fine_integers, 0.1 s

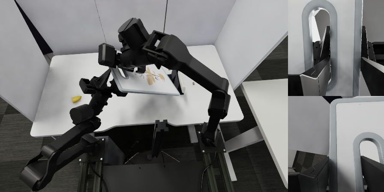R 220 126 405, 38 73 -57, 27 -68 -69, 33. L 186 119 392, 43 -57 70, -26 66 70, 33. Camera -163 26 840, 48 -2 -88, -7 -100 -2
22045,12561,40514,-22417,-1156,-5895,3252,18608,11920,39234,7322,3307,4290,3254

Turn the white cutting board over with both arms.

21986,12453,40608,-22411,-1097,-5865,0,18534,12114,39426,7281,3284,4305,5215
